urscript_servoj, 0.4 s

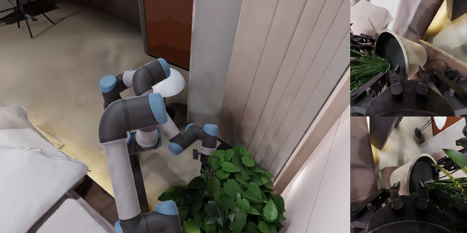R joints -272 -65 108 -98 -66 -221, 217 -680 594, 42 51 -75, 70 34 63, 55. L joints -246 -35 70 -150 -119 -229, 372 -515 581, -29 -54 -79, 29 74 -61, 56. Camera 45 -1008 1660, 22 66 -72, 95 -32 0
servoj([-4.7553, -1.1315, 1.8840, -1.7157, -1.1566, -3.8599]) # right
rq_move(89) # right
servoj([-4.2848, -0.6083, 1.2209, -2.6242, -2.0826, -3.9930]) # left
rq_move(88) # left

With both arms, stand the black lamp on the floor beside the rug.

servoj([-4.7595, -1.1348, 1.8752, -1.7026, -1.1574, -3.8593]) # right
rq_move(88) # right
servoj([-4.2815, -0.6178, 1.2277, -2.6261, -2.0883, -3.9928]) # left
